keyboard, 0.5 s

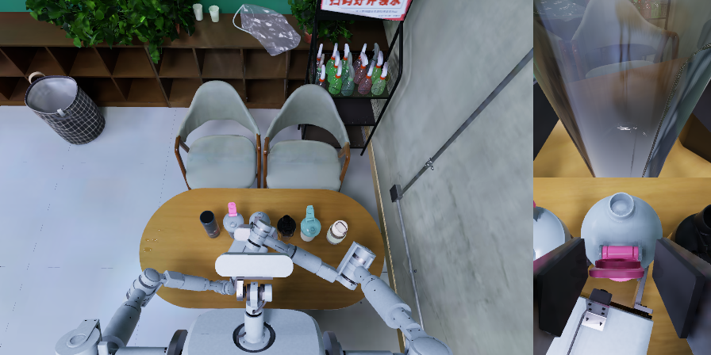R -30 1266 425, 3 86 50, 100 1 -8, 46. L -27 1402 466, 38 16 91, 92 -1 -38, 81. Camera 1526, 0 89 46, 100 0 0

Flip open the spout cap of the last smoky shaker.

R> a2 r22 s3 z41 L> x41
